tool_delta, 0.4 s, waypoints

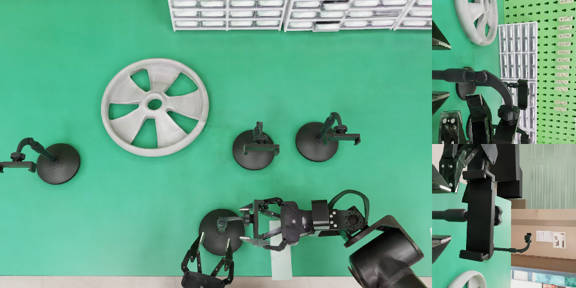R 52 811 129, -99 17 2, 2 0 100, 51. L -11 820 96, 25 15 96, 97 1 -25, 49. Camera 947, -1 93 36, 100 1 0

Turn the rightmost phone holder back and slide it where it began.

R499500500500500500499 L456522502535497493501
